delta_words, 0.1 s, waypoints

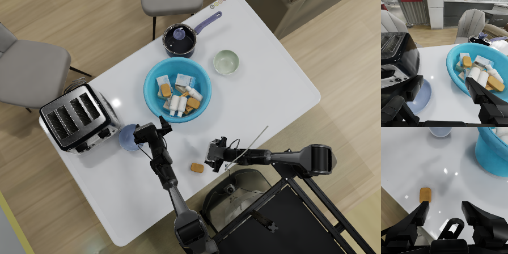R 84 1159 72, -53 84 10, 26 4 97, 68. L -175 1064 192, -30 55 78, 93 0 36, 87. Camera 1258, 0 99 16, 100 0 0

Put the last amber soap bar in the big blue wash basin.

R left 29 down 9 near 36 tipaway 1 ccw 1 tipright 1 close 1 L left 16 down 26 near 73 tipnear 8 ccw 2 tipright 4 open 1
